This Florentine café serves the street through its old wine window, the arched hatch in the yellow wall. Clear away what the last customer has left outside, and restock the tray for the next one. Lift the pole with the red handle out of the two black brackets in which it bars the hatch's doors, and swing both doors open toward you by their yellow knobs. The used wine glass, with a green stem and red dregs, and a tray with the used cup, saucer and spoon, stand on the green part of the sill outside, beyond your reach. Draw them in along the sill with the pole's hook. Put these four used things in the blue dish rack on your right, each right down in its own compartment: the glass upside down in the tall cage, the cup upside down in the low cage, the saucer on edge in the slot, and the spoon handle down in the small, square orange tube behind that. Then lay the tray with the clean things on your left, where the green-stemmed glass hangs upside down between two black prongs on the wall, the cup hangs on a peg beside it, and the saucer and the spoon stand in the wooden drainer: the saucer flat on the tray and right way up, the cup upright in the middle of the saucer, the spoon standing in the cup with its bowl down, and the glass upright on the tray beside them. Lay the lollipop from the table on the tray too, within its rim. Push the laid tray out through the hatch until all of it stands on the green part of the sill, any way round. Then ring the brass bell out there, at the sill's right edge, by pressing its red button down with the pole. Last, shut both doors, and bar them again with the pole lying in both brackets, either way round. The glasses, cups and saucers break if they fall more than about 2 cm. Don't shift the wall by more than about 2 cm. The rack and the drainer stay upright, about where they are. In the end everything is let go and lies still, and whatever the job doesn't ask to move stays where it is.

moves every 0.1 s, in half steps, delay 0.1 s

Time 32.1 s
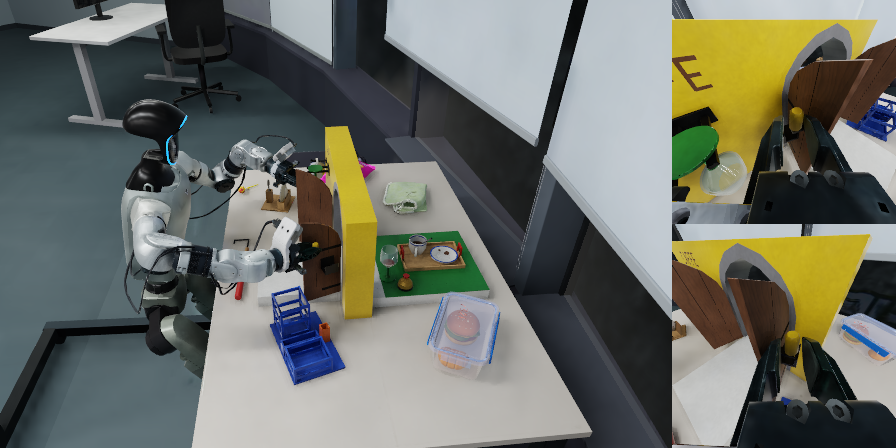C534 R488671478572523565567502426020e409646443 L480671549584521450449501414020e408684588

R456490459 L456492527
R456488462 L455486523
R449510486499488501518 L449484517499504499540
R439532502494478503518 L442492522499502499540
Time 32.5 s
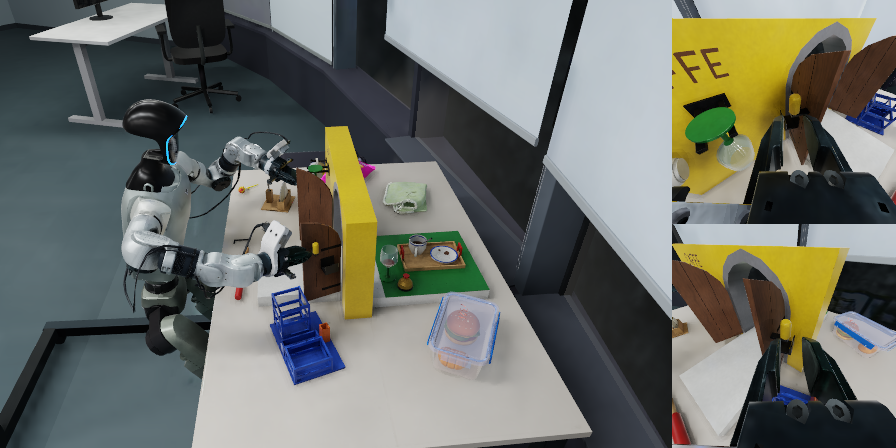C534 R481670472572522566568501426027e404644442 L474670555584522451450501414033e403685590

R443534500494480503511 L446496520499502499533
R446542515492474503500 L445502519500502497513
R445554525490472504500 L441512520500500500500
R445558527490470504500 L438518523501500501500
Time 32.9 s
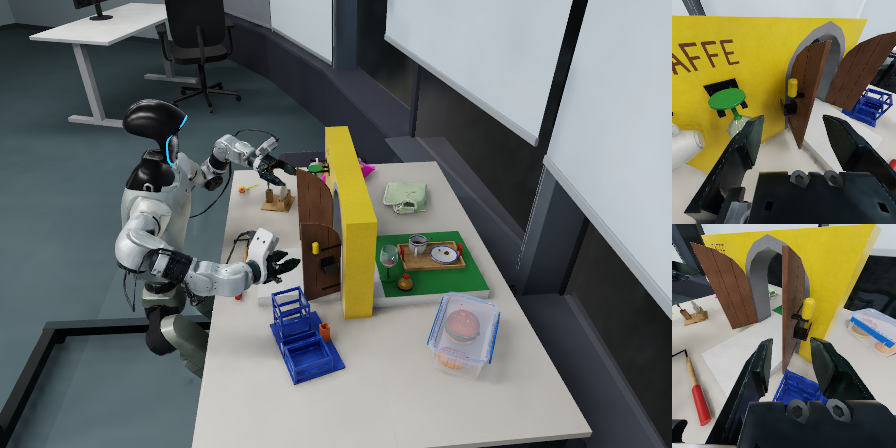C534 R472676473562526574577500436037e402645441 L464673560585524453451499413065e394686592

R444560532490468504500 L437514522501500501500
R442562533490468504500 L435518523
R444562529489470506500 L438516523503500500500
R441562529489468506500 L463504514e445498499
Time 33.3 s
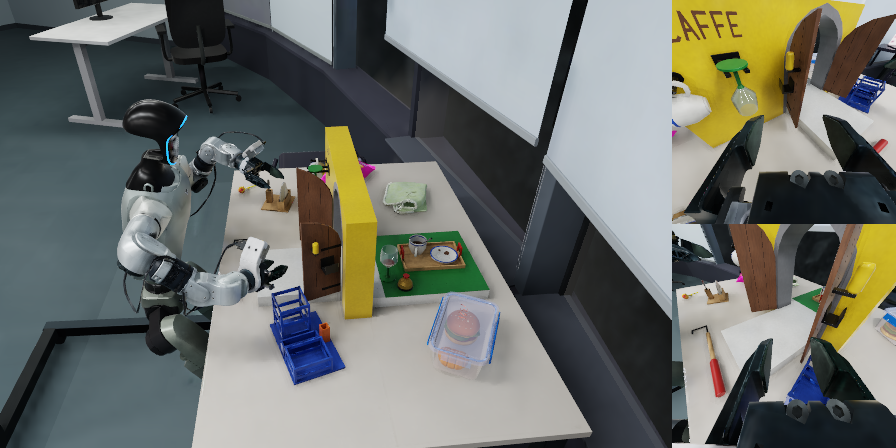C534 R463685478548530582587499450037e403647441 L452678564584527453451497413065e382688593

R439564530489468506500 L487494507
R442562527490470504500 L499496499
R441562526490470504500
R438564526489468506500 L497502497
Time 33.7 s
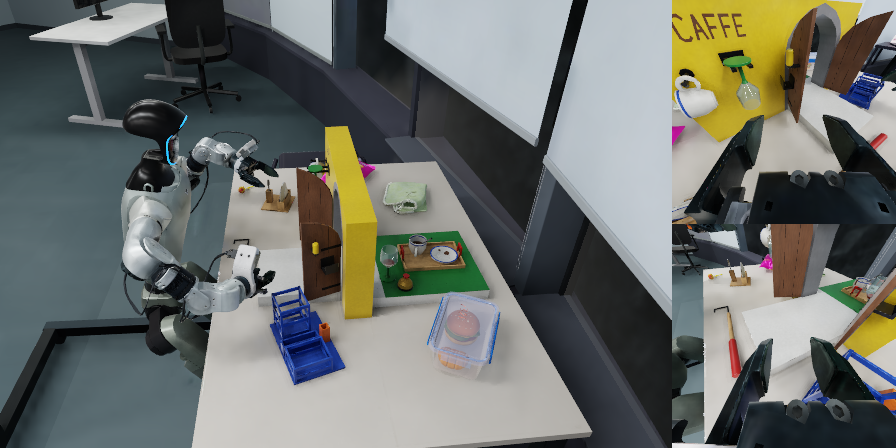C534 R454694483532535588594498466037e405650441 L451677566585525454452500412065e377688593

R439562525489470506500 L497504497
R438562526489470506500 L499504499
R439562525489470506500
R441558523490470507500 Le490490504
